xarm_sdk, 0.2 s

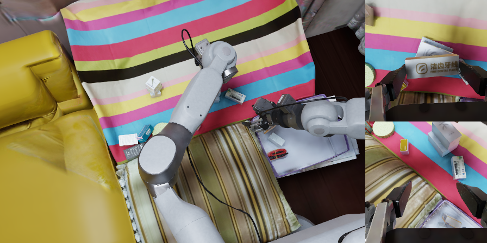R 461 -62 142, 40 36 -84, 66 -75 -1, 72. L 613 32 118, 9 1 -100, 18 -98 0, 79. Camera 196 259 1363, 25 -8 -97, -32 -95 0
right.set_servo_cartesian([461.2, -61.6, 142.0, -179.6, -32.7, 40.9])
right.set_gripper_position(608)
left.set_servo_cartesian([613.2, 31.7, 118.1, 179.9, -5.1, 10.6])
left.set_gripper_position(666)

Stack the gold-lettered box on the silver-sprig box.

right.set_servo_cartesian([461.4, -61.7, 142.0, -179.6, -32.7, 40.8])
right.set_gripper_position(614)
left.set_servo_cartesian([617.8, 23.2, 97.5, 180.1, -4.9, 10.6])
left.set_gripper_position(550)
